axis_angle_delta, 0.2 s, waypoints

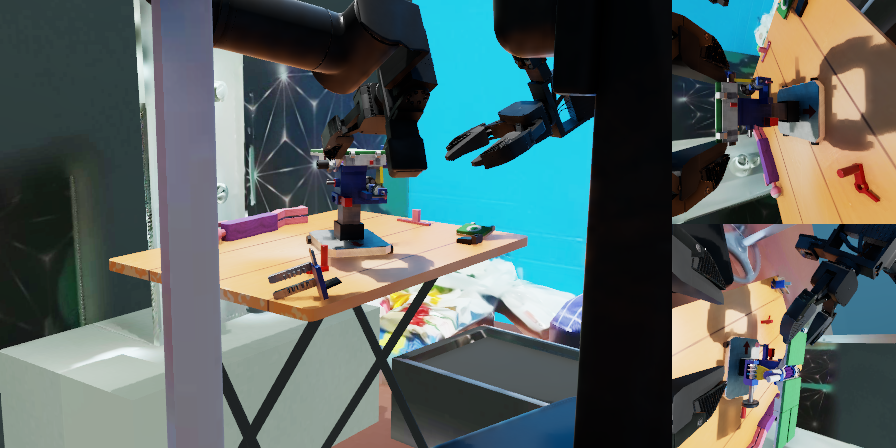R 257 -116 143, 23 87 -43, 97 -26 0, 72. L 315 36 157, 76 -30 -58, 38 92 2, 64. Camera -696 858 311, 78 -60 -20, -61 -79 0

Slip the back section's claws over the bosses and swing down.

right position: 0.0 0.0 0.0
left position: -0.5 0.3 -1.2; rotation: -0.43 -0.90 0.06 8.7; gripper: 2.3
